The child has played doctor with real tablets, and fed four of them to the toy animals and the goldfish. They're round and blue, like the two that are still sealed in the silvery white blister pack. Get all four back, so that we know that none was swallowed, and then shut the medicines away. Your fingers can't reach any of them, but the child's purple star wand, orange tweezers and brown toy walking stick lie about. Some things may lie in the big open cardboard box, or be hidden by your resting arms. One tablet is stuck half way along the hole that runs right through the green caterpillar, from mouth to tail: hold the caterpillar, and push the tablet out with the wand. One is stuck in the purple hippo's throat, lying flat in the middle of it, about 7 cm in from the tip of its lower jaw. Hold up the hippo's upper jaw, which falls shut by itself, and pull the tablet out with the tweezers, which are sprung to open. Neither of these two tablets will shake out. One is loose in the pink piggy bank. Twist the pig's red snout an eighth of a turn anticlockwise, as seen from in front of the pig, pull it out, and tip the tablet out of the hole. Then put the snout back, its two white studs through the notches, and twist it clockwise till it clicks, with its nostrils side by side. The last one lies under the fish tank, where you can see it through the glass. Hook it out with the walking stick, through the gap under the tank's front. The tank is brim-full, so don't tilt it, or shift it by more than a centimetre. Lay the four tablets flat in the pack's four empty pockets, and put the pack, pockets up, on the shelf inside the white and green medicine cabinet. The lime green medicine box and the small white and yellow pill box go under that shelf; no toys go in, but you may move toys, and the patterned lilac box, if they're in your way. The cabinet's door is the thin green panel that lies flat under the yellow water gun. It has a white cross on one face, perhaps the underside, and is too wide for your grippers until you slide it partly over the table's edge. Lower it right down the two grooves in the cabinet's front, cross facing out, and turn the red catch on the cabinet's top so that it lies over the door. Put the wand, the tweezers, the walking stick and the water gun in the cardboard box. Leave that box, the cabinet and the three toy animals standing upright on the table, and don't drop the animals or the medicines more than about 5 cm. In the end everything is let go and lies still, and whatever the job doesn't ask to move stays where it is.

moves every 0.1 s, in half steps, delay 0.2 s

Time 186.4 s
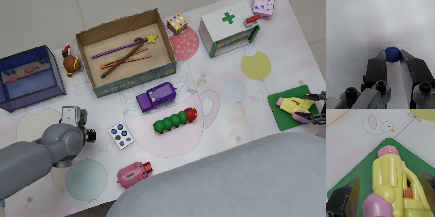C575 R607789327436571529541500591058e640649283 L439793305500597525600501497014e387659244

L550496490
L538496495
L534496494
L541496494
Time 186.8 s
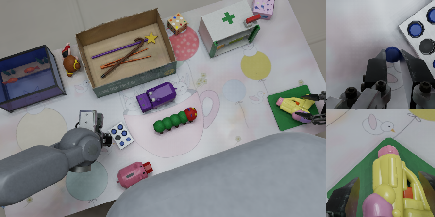C575 R607789327436571529541500591058e640649283 L449793302500597525600501497014e390664244

L532496496
L525498498
L523498498
L521498497
